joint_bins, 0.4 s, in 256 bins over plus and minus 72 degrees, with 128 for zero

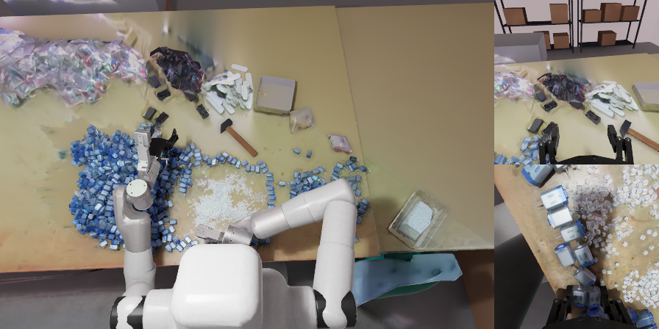R joints 78 15 -115 -115 128 47 -56, 198 -7 18, 1 4 -100, 93 -36 0, 38. L joints -10 14 -2 -116 -18 51 -1, 566 233 264, 95 -14 -26, -14 -99 3, 70. Camera 22 -42 1291, 38 -1 -93, -3 -100 0

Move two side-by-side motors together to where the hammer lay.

132 129 130 124 134 128 126 133 128 128 128 128 128 128 128 255
